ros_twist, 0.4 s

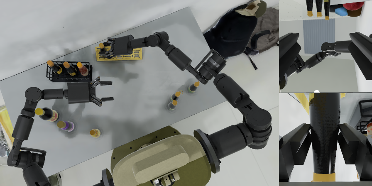R 655 21 104, 39 68 -62, -87 50 -1, 35. L 393 58 243, -28 -93 -24, 96 -29 0, 62. Camera 121 34 1503, 17 -7 -98, -39 -92 0

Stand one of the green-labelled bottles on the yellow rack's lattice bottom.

right_twist: {linear: {x: 0.006, y: 0.002, z: -0.028}, angular: {x: 0.03, y: 0.00, z: 0.00}}
right_gripper: {position: 0.000}
left_twist: {linear: {x: 0.000, y: 0.000, z: 0.000}, angular: {x: 0.00, y: 0.00, z: 0.00}}
left_gripper: {position: 0.063}
